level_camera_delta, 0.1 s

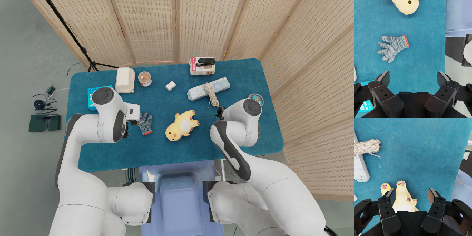R 224 933 289, -14 98 12, 20 15 -97, 59. L -236 857 255, -1 100 0, 2 0 -100, 85. Camera 1170, 0 95 32, 100 0 0

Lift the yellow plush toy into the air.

R489516509505495505499
